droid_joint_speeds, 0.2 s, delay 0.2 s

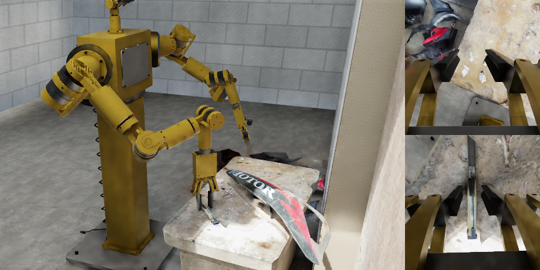R joints -46 75 53 -78 36 107 -83, 410 -196 20, 0 1 -100, 76 65 1, 34. L joints 37 62 -21 -107 -41 106 -102, 449 336 65, 29 11 -95, 35 -94 0, 45. Camera 941 -1677 886, -32 88 -34, 94 34 0

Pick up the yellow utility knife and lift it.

[0.00, 0.00, 0.00, 0.00, 0.00, 0.00, 0.00, 0.63, 0.00, 0.00, 0.00, 0.00, 0.00, 0.00, 0.00, 0.49]
